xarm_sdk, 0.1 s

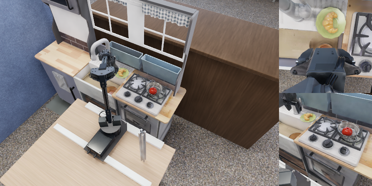R 304 215 92, 17 2 -98, 9 -100 -1, 56. Camera -341 -388 958, 52 33 -79, 53 -85 0
arm.set_servo_cartesian([303.6, 214.5, 91.6, -179.6, -10.0, 5.1])
arm.set_gripper_position(842)

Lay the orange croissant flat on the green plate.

arm.set_servo_cartesian([297.6, 214.7, 96.4, -180.3, -10.2, 5.6])
arm.set_gripper_position(850)
